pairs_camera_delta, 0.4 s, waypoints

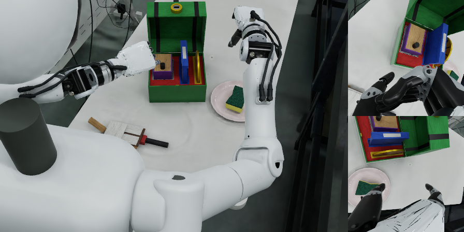R 175 -255 1080, -18 15 97, 15 -97 18, 80, tips 10 83 189, 10 184 201, -6 116 148, -24 121 145, -43 126 152. L -83 -147 1089, 22 15 97, 91 -39 -14, 39, tips 36 99 188, 39 168 198, 43 120 148, 60 122 142, 74 130 132. Camera 938, 0 -63 -77

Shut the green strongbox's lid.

R: position x=+0 y=+0 z=+1 rotation rx=-0.1 ry=+0.0 rz=+0.0 grip=+5 thumb thumb_x=+0 thumb_y=+1 thumb_z=+0 index index_x=+0 index_y=-1 index_z=+0 | L: position x=-50 y=-2 z=-11 rotation rx=-4.8 ry=+5.6 rz=-6.6 grip=+7 thumb thumb_x=+0 thumb_y=+0 thumb_z=+0 index index_x=+0 index_y=+0 index_z=+0
